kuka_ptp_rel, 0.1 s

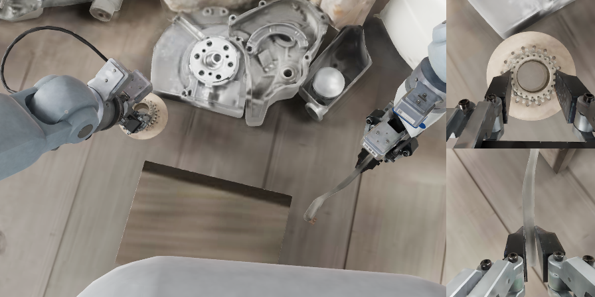R joints 33 70 -136 74 34 38 -29, 372 -200 164, -35 29 -89, 65 76 -1, 10. L joints 18 -39 57 -85 -63 32 -6, 469 206 94, 34 -22 -92, -63 -77 -5, 38. Camera 90 20 1186, 28 2 -96, 8 -100 0

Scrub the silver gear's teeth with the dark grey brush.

R: PTP_REL {A1 -0.05, A2 -0.08, A3 1.19, A4 0.47, A5 3.69, A6 -2.75, A7 -0.98}
R: GRIP(0.0)
L: PTP_REL {A1 -1.44, A2 0.26, A3 2.03, A4 -0.73, A5 -1.66, A6 -0.81, A7 -1.73}
L: GRIP(19.5)
